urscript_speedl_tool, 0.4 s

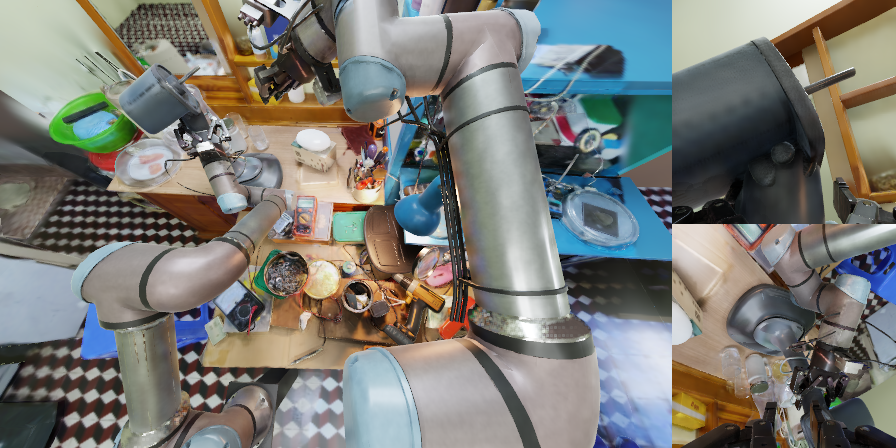R -149 274 438, -67 68 29, -62 -29 -73, 30. L -445 406 556, -39 -40 83, 87 15 47, 73. Camera 790, -1 91 41, 100 2 0

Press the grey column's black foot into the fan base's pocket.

speedl(in_tool([0.000, 0.000, 0.000, 0.00, 0.00, 0.00]), a=5) # right
rq_move(168) # right
speedl(in_tool([0.000, -0.001, 0.001, -0.02, -0.03, -0.01]), a=5) # left
rq_move(159) # left
